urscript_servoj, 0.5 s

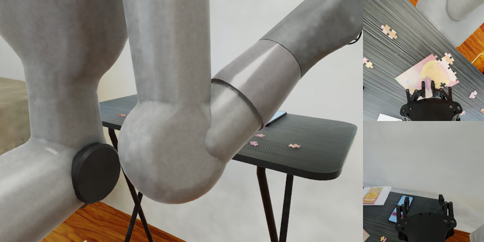R joints -5 8 34 -127 -2 49 52, 459 -315 232, 92 28 -26, 29 -96 -2, 70. L joints -92 10 114 -93 -17 31 -61, 345 -9 21, 0 0 -100, -68 73 0, 13. Camera -292 -451 238, 78 56 -28, 58 -82 0
servoj([-0.0791, 0.1366, 0.5984, -2.2133, -0.0291, 0.8492, 0.9137]) # right
rq_move(0) # right
servoj([-1.6105, 0.1756, 1.9977, -1.6306, -0.2917, 0.5335, -1.0656]) # left
rq_move(207) # left

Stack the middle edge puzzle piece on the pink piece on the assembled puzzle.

servoj([-1.5944, 0.1634, 1.9952, -1.6230, -0.2986, 0.5662, -1.0546]) # left
rq_move(225) # left
